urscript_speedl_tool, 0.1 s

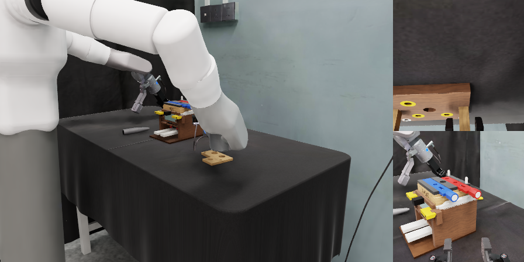R 20 233 1056, -16 2 99, 99 -2 16, 35. L -136 320 1581, 43 81 41, -69 0 72, 26. Camera 360, 0 26 97, 100 1 0

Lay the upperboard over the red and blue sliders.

speedl(in_tool([0.000, 0.000, 0.000, 0.00, 0.00, 0.00]), a=5) # right
rq_move(129) # right
speedl(in_tool([0.001, -0.003, 0.023, 0.00, 0.00, 0.00]), a=5) # left
rq_move(158) # left
